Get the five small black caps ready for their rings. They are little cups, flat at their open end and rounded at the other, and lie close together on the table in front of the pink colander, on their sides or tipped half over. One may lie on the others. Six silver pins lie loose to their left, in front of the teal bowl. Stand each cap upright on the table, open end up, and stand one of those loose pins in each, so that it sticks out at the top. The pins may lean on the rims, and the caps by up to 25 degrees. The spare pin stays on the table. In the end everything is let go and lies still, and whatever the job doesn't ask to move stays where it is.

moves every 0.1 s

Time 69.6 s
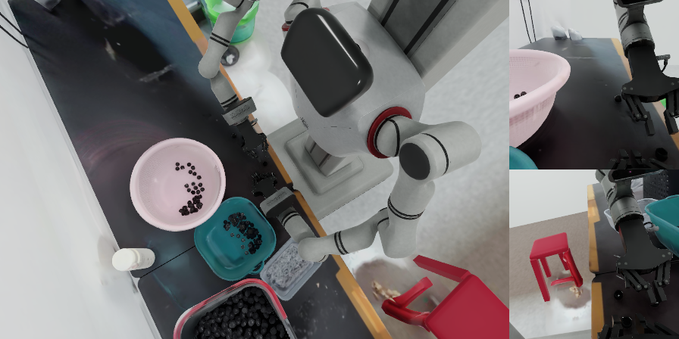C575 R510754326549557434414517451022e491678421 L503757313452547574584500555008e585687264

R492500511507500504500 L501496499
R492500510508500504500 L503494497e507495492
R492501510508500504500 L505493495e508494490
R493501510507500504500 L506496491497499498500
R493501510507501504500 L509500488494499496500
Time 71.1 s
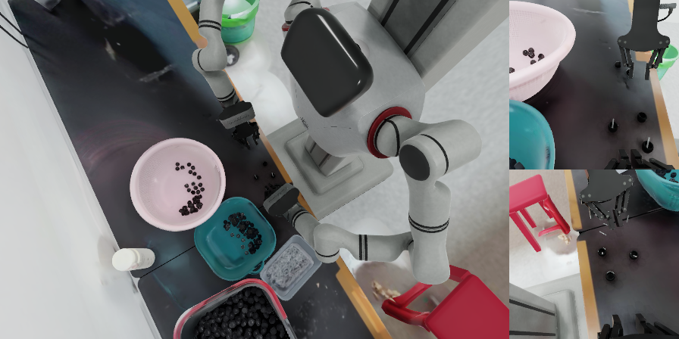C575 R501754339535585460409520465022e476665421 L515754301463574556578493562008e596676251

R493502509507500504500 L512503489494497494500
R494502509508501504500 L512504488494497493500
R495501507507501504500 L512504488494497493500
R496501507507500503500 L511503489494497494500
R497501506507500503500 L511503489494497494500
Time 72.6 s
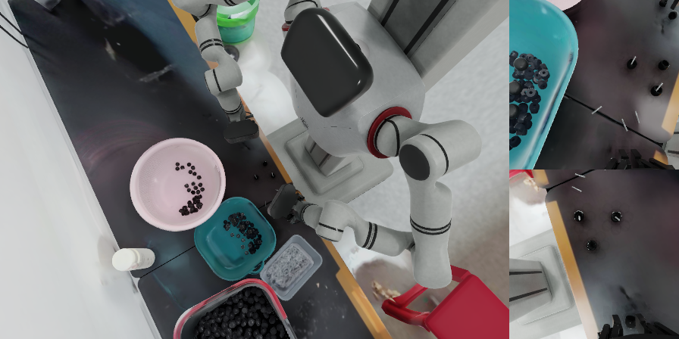C575 R496755346516599494403514480022e468664401 L530758287481595525553488584008e596675249

R498500502506501504500 L503501496496494495500
R498500503507501504500 L503501497495494496500e493509508
R498500503507501504500 L503500498495494496500e493510509
R499500503506501504500e503506482 L503500498496494496500
R499501503507501504500e504506482 L502500497496494496500
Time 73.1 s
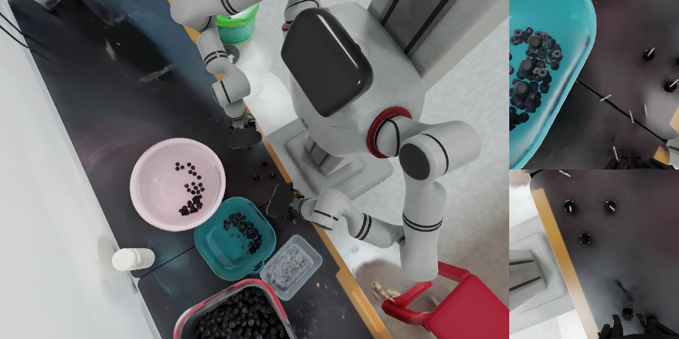C575 R495755348508599506402509485022e468665391 L532758286487598516541491591008e592679252

R498501502507501503500 L502501497496493496500
R498500501506501504500 L502501497496494497500
R499500503506501504500 L503500497495494497500
R499500503507500504500 L503500497495493497500
R498500503507501504500 L502500498496493497500
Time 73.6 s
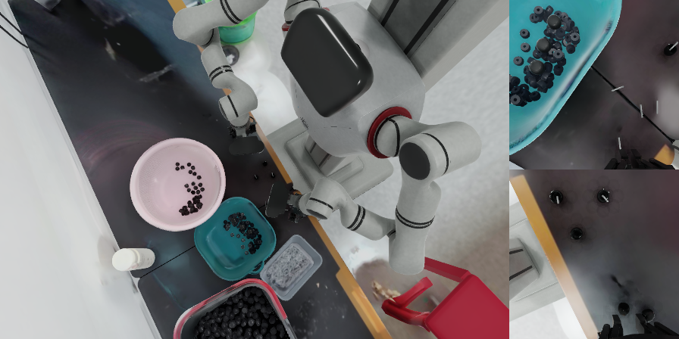C575 R493756349502598517401504488022e470667381 L533758284492599507527496596008e587682256

R499499502506501504500 L502500497496493497500
R499500503506501503500 L502500497496494497500
R499500503505501503500 L503501497496495498500
R499500502503501502500 L501500498498498499500
hold
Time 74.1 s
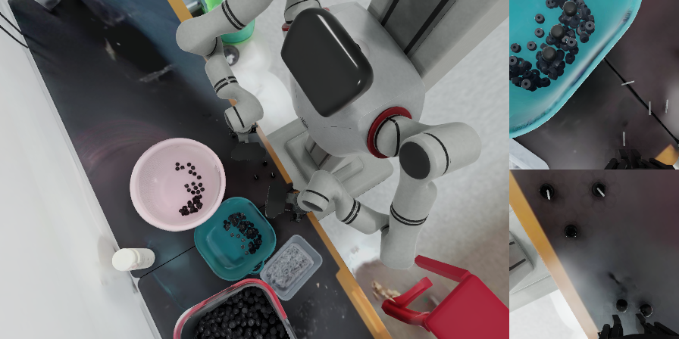C575 R493755350498597525400500490022e472667375 L534759283495600501518500598008e584684258

hold
hold
hold
R501502497 L495501501
R502504493501499500500 L490502502500499500500
R503506491 L486503503
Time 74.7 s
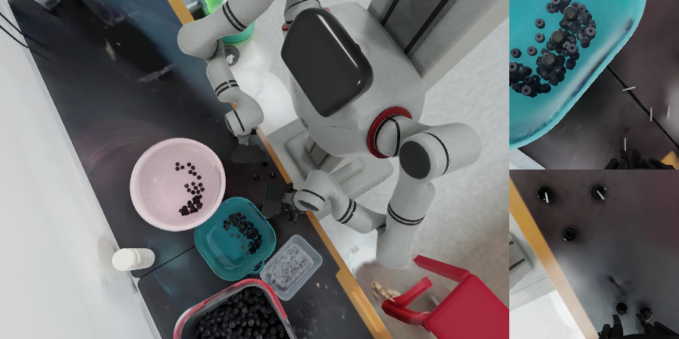C575 R493757348497597526401500490022e473667373 L532759283496600501518500598008e582685259

R504508491501499500500 L486503503
R502509495 L487504503
R501508499 L488506503
R500507502 L493506502
R500507502 L497505501
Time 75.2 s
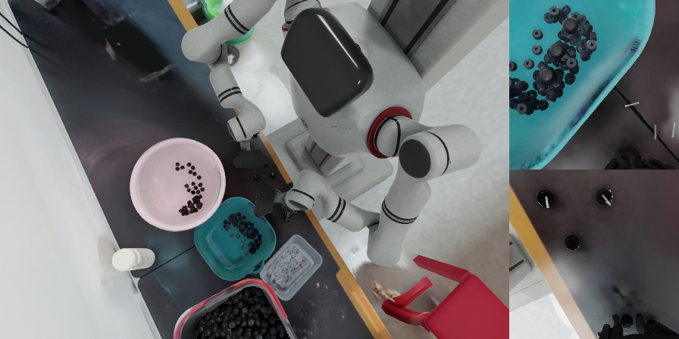C575 R494760347497596527401500489022e475669371 L527762284496600501518500598008e578685260

R500505501 L499504500
R500504501 L500504500
R500503500500500500488e498496497 L499504500
R500501500500500500488e497495497 L499504501
R498500499500500500493 L499503501500500501493
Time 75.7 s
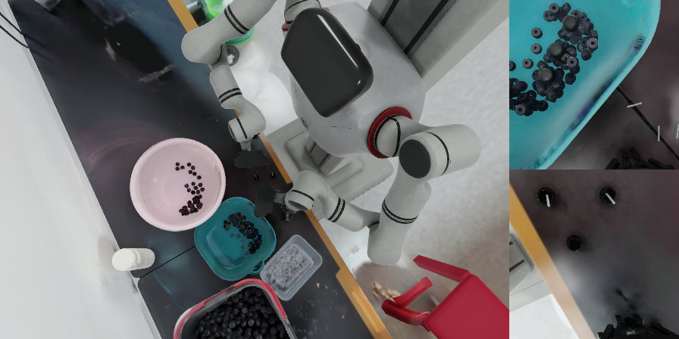C575 R494762347497596527401500489015e474668370 L527763283496600501518500598006e578686260

R498500500500500501495 L499503501500500501494e499497495
R499497499500500501495 L500502502e498497495
R499494498500500500495 L500502502
R500490497500500500505 L500499502
R499488498 L500496502
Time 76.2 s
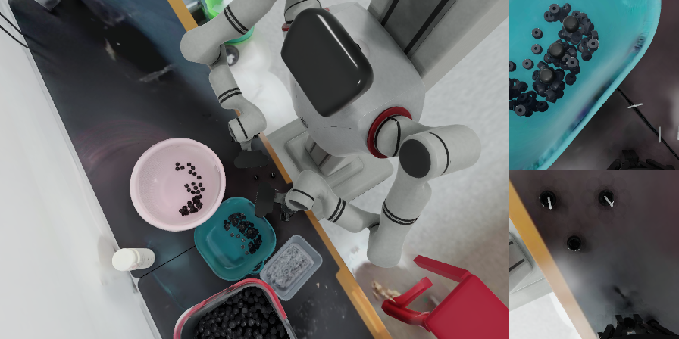C575 R494759347497596527401500489015e474667370 L527763284495600501518500598000e578685259

R499490496498500498500 L500493502
R499492494496499497500 L500491499
R499494493494498496500 L499490501502500501500
R500496493493497495500 L499490504505500502500
R499497493493498496500 L499490505507501503500
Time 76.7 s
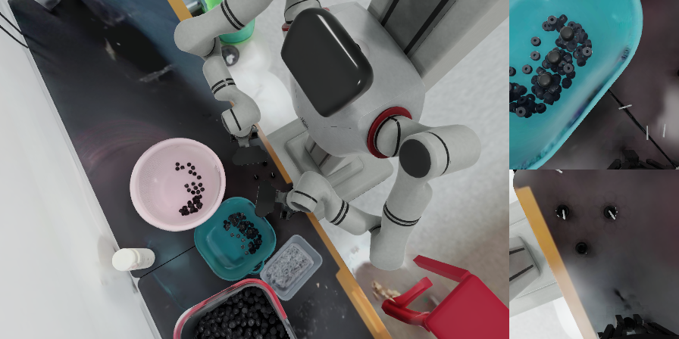C575 R495756343502598519401505484015e471665374 L527758286493600506519495598000e579684257

R499497492493498496500 L498491506508502504500
R499497491493498495500 L498492507508502504500
R499498491494498495500 L498492507508502504500
R500499492494498496500 L498492508508503504500
R500499491493498496500 L497493508507503504500
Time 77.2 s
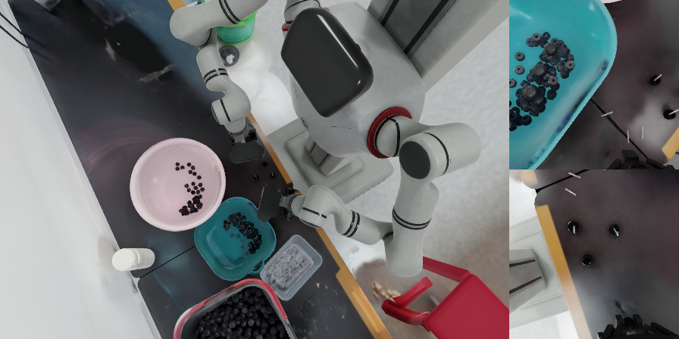C575 R495755339510599507403512478015e468664381 L525754290487597521525483595000e585682254

R500500491493498496500 L497494509507503505500
R499500491493498496500 L497494509508504505500
R500500492493498495500 L498494509508504505500
R500500492493498496500 L497495509507504505500
R500500492493498496500 L498496510507504505500
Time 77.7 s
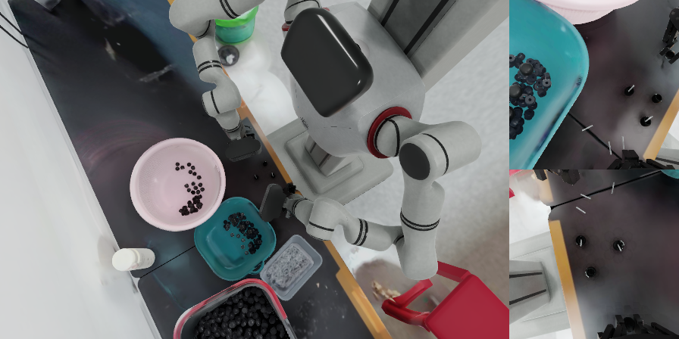C575 R496755334518598496406516470015e468665388 L524751295481591535536473589000e591680253

R500500491492498496500 L497497510507504506500
R499501492492499496500 L497497510507505506500
R499501493493498496500 L497497510507505506500
R499501493493498496500 L497498510506505507500
R499501494493499496500 L497499510506506507500
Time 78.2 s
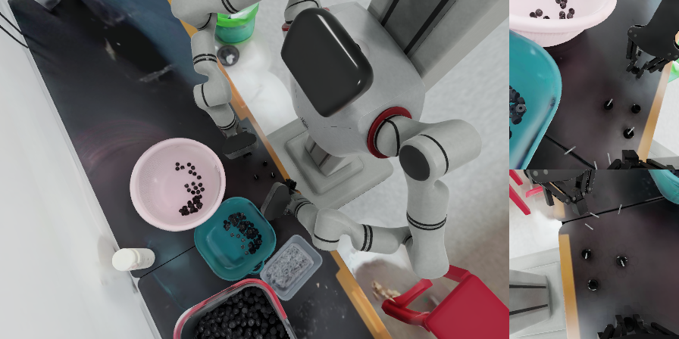C575 R497755330526595483409519462015e468666395 L522749301475584549550468581000e596679254

R499501495493499497500 L497499510506506508500
R499500495493499497500 L497499510506506508500
R499500496493498496500 L498500510506506508500
R498501497493498496500 L496500511506506509500
R498501497492499497500 L496500511506506509500
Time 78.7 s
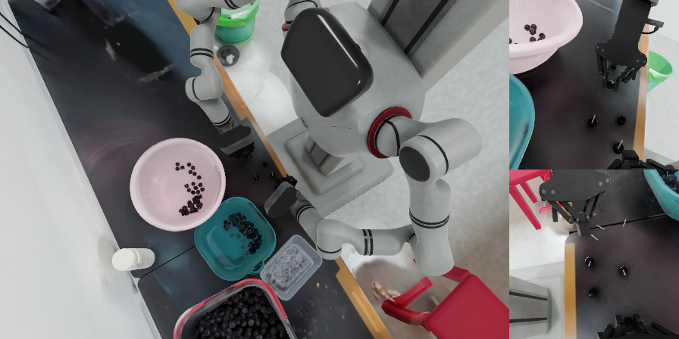C575 R497755327534590472413519455015e470667401 L521749307469573561566470569000e598679256

R499500497492499497500 L496500509505507510500
R499500497493499497500 L497500507505507510500
R498500497493499497500 L497500507505506511500
R499500498493499497500 L498500507505506511500e500507511
R499500498493499497500 L499500507505507511500
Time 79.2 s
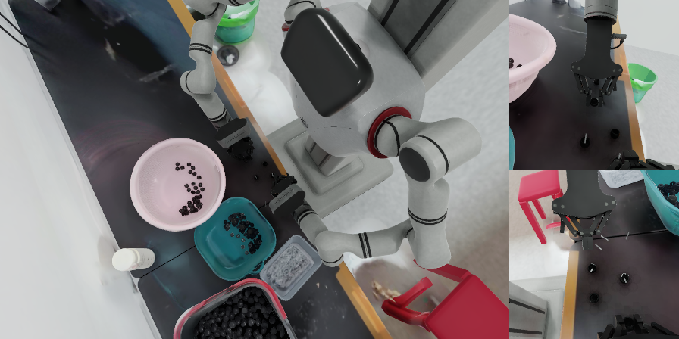C575 R498755325540583462416516448015e473670407 L519750310465561571581482556000e598682259

R499500497492499496500 L498500506504507512500
R499500497492499496500 L498499506504507513500
R501500497493500496500 L498499505504507513500
R501500497492499497500 L498499505504506513500
R501500497492499497500 L498500504502503508500
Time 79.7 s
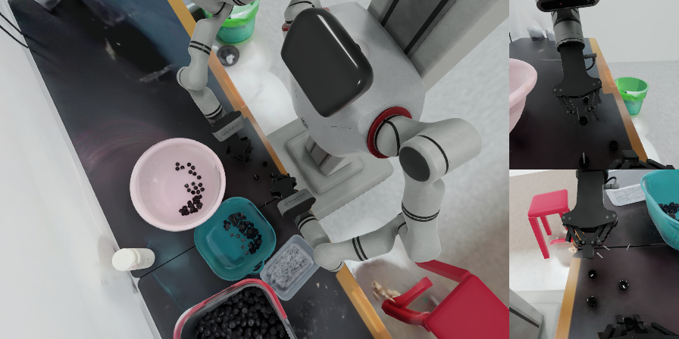C575 R497755324545576453419513443015e477673410 L519750312461549578589499545000e595685262

R501500497493499496500 L499500505
R502499496492499497500 L499500504
R502499496492499497500 L499502504
R502500497492499496500 L499503503
R501499497492499497500 L499502503
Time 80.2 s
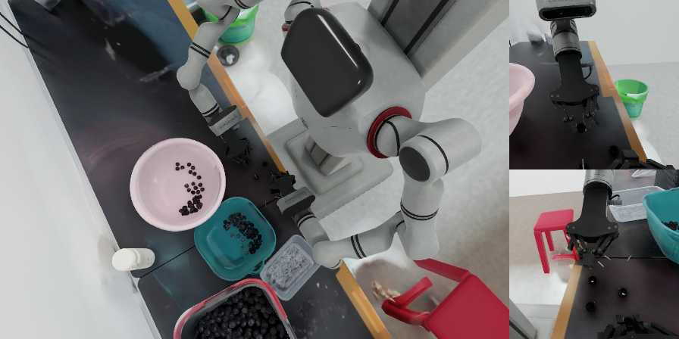C575 R498755322551565443422507438015e482677409 L518750314461547579590500544000e594685263

R502499497493499497500 L500503503
R501499496492499497500 L500503504
R501499496492499497500 L500502504
R502498496492499497500 L499502503
R502498495493499497500 L499503503
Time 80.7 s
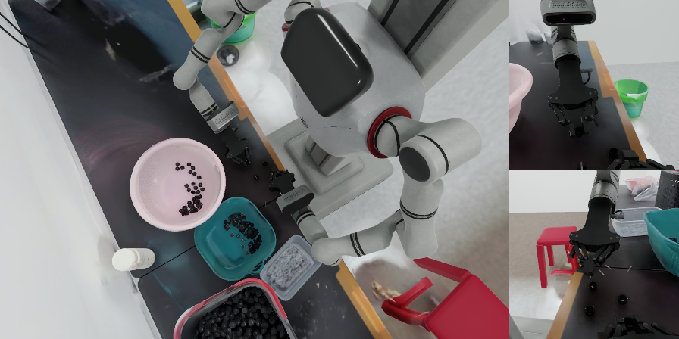C575 R498755321555554436423501436015e484680406 L518750316461547579590500544000e594686264

R501498495494500497500 L500503503
R501498496496500499500 L500502502
hold
hold
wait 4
R501504499 L497501504
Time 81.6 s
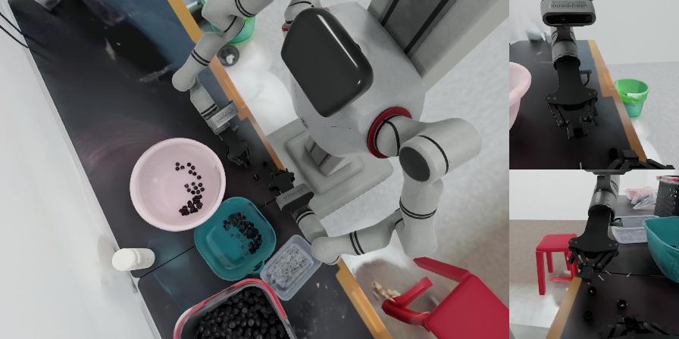C575 R498755320556550434424499436015e484681403 L517751317461547579590500544000e594686265

R502508497 L494500507
R503509496 L492500510
R503507496 L491501511
R502506497 L491502512
R501506499 L490502511
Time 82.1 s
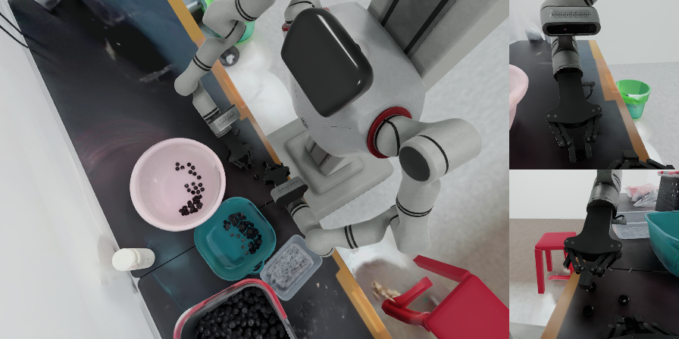C575 R499759319555550434424499436015e485682399 L513752322461547579590500545000e592688267

R500504499 L490502510
R500502499 L491503510
R500500499500500499514 L494504508
R501500500500500499507 L495506506
L497506503e494499496
